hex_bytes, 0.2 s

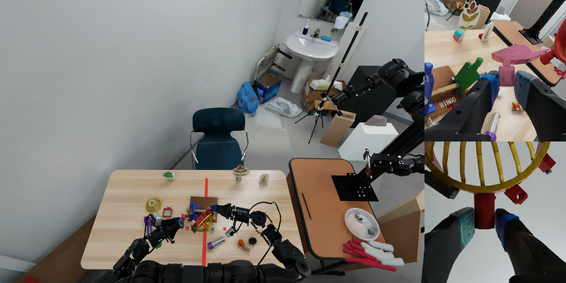R -5 884 336, -97 3 25, -10 -95 -28, 15. L -151 968 310, 77 12 62, 60 -47 -65, 14. Camera 1273, -1 78 62, 100 1 0

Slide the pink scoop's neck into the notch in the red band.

7DB8C78606CA983553FFF91F9E47B160F8997FDFFF
